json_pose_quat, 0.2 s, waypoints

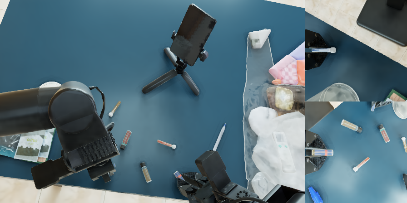R 297 -204 21, 36 34 -87, 69 -73 0, 12. L 305 4 16, 8 -15 -98, 87 49 0, 7. Camera 123 -1 868, 41 -10 -90, 10 -98 16
{"right": {"position": [0.297, -0.204, 0.021], "rotation": [0.096, -0.898, -0.356, -0.241], "gripper": 0.012}, "left": {"position": [0.305, 0.004, 0.016], "rotation": [0.075, 0.502, 0.860, -0.045], "gripper": 0.007}}

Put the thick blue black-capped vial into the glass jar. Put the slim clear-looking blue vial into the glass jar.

{"right": {"position": [0.297, -0.203, 0.037], "rotation": [0.096, -0.897, -0.359, -0.239], "gripper": 0.000}, "left": {"position": [0.307, 0.004, 0.032], "rotation": [0.075, 0.498, 0.863, -0.046], "gripper": 0.000}}
